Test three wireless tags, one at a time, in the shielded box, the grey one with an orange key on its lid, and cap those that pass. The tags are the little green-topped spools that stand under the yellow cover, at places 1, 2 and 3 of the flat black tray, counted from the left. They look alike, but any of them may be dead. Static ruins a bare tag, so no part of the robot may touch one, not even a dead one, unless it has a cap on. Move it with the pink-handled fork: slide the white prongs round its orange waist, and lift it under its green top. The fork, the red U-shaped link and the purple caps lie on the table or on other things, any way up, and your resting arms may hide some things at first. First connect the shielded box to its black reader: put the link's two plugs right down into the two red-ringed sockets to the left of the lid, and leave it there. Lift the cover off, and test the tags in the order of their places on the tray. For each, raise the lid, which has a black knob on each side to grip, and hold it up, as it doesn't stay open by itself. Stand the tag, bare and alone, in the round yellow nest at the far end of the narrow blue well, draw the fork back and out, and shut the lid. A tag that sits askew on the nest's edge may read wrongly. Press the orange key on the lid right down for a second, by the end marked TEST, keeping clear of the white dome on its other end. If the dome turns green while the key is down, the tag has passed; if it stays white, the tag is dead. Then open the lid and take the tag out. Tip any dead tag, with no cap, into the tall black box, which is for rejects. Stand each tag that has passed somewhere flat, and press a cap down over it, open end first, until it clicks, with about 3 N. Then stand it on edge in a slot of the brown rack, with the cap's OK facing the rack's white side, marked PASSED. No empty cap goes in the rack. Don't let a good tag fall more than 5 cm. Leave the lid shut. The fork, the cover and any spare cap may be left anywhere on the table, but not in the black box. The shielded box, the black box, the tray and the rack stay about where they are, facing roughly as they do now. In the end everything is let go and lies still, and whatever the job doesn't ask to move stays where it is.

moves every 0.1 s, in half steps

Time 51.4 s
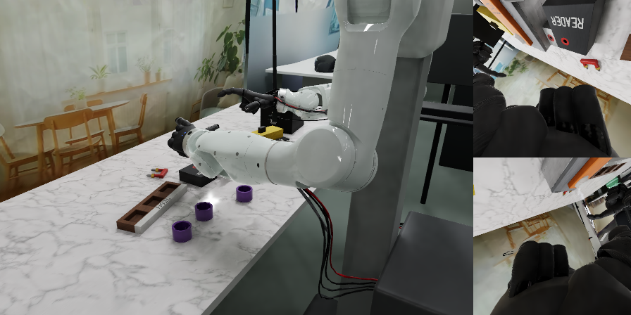C524 R499588547428523435569523431098e632563535 L472595503533533589406504534094e541564391

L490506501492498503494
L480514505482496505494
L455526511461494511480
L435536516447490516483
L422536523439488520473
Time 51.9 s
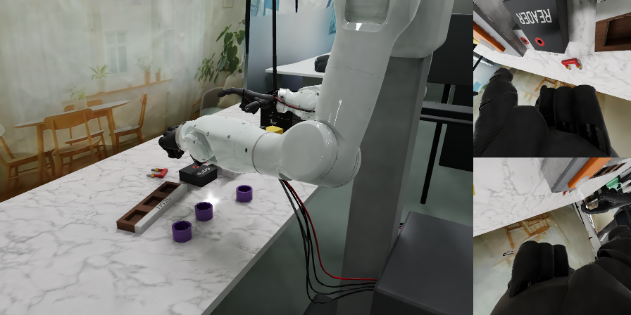C524 R499588547428523435569523431098e632563535 L461603504523563575403505526064e534562396

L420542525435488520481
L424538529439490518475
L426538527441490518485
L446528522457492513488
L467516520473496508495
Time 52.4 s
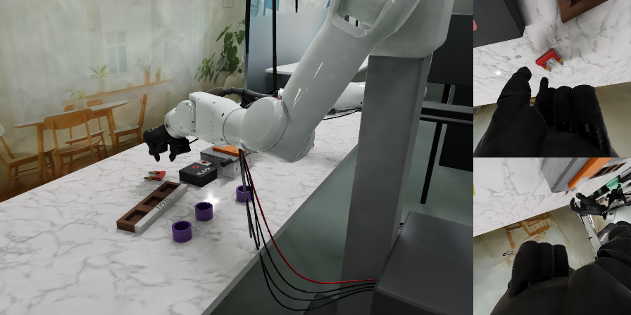C524 R499588547428523435569523431098e632563535 L444613508507593537401501515029e519558414

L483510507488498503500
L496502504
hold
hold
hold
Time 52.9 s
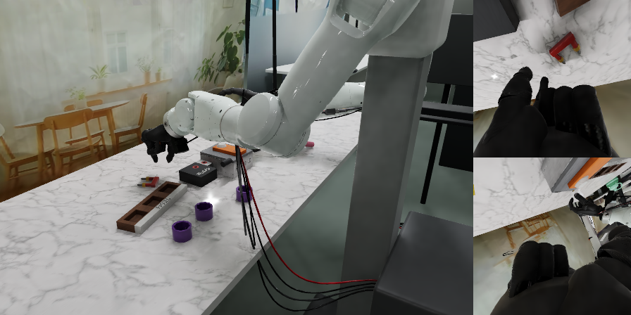C524 R499588547428523435569523431098e632563535 L443614509506594534401501514028e518557416

hold
L498500498496510504500
L494500494493520510500
L485496481487540519510
L482496475480558525510
L476494468476566528513
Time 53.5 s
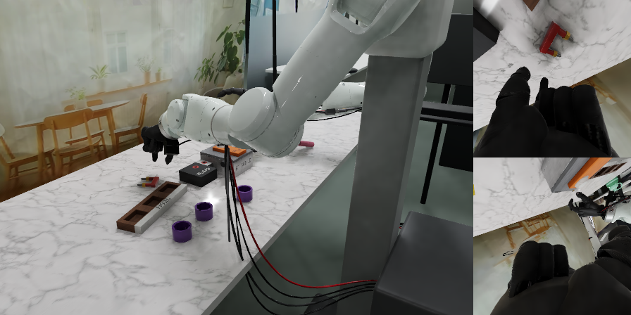C524 R499588547428523435569523431098e632563535 L442613507502597523413491548035e513553411

L474496468476568528509
L474498466476568528513
L472496466476566528509
L472496468476568528513
L472496468476568528509
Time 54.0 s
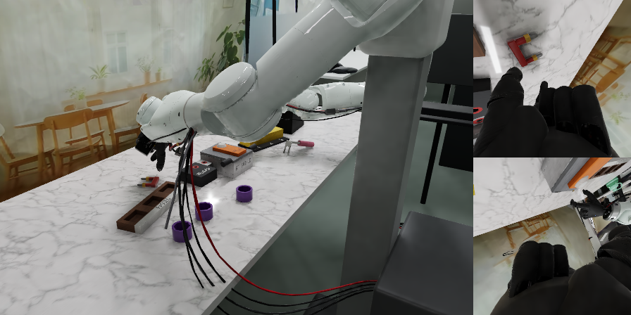C524 R499588547428523435569523431098e632563535 L437613500485599506462488592053e503542407

L474496468476564526512
L474494468476562526509
L478494476483546519508
L483496483489528513500
L492498495496514506500
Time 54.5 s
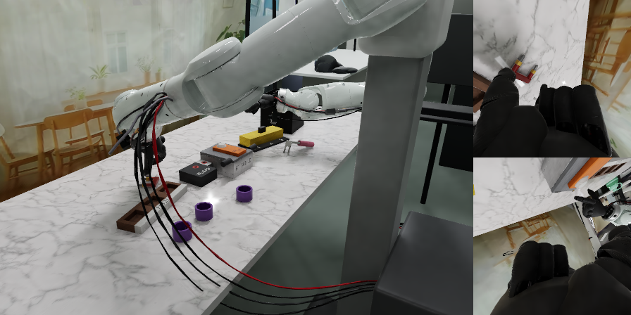C524 R499588547428523435569523431098e632563535 L433612495470595502504499600066e496533411

hold
hold
hold
hold
L500506500
L498512500
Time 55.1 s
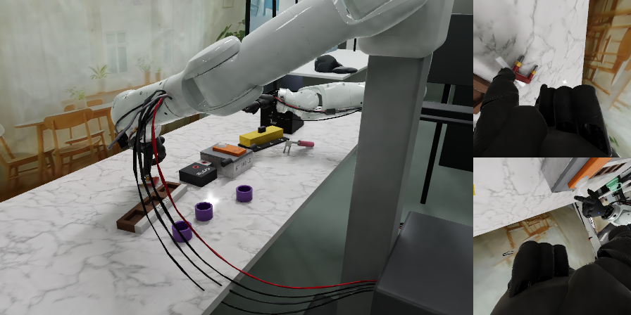C524 R499588547428523435569523431098e632563535 L433612495470595502505500600066e496533412

L498516500
L496516500
L498516500
L498516500
L498516500
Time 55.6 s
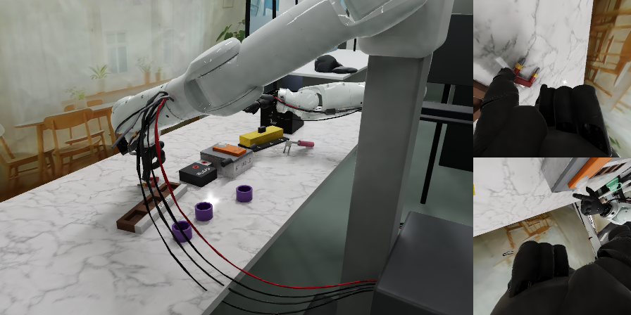C524 R499588547428523435569523431098e632563535 L432616495469595502505500600066e497534415

L496516498
L496516498
L498512498
L498512500
L496514500
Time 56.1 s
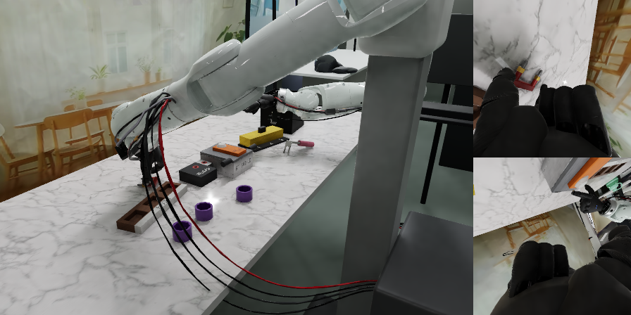C524 R499588547428523435569523431098e632563535 L432619495470595502505500600066e497535419

L496516500
L496514500
L496512500
L498510500
L498510500
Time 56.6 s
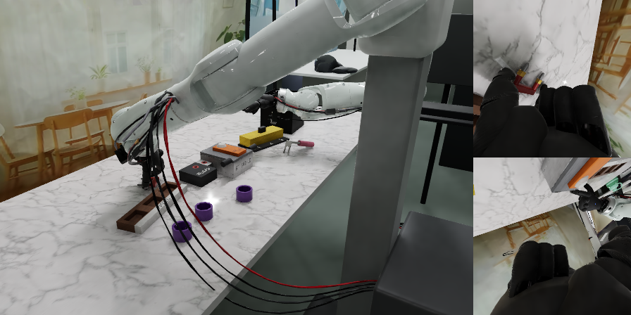C524 R499588547428523435569523431098e632563535 L431622496470595502505499600067e498535423

L500500500
L500500500
hold
hold
hold
